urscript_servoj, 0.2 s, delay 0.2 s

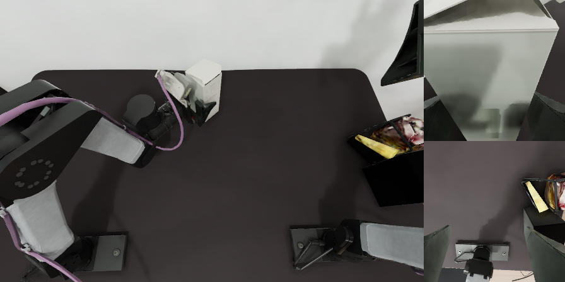R joints -11 86 110 -88 -6 -9, 274 -349 303, 44 2 -90, 1 -100 -2, 87. L joints -32 122 42 81 15 0, 400 8 87, 68 -74 3, -74 -68 -1, 74. Camera 55 4 557, 39 -3 -92, -3 -100 2
servoj([-0.1881, 1.5062, 1.9146, -1.5369, -0.1101, -0.1644]) # right
rq_move(0) # right
servoj([-0.5582, 2.1224, 0.7282, 1.4222, 0.2681, 0.0049]) # left
rq_move(38) # left

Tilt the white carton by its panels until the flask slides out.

servoj([-0.5565, 2.1242, 0.7236, 1.4082, 0.2696, -0.0091]) # left
rq_move(1) # left
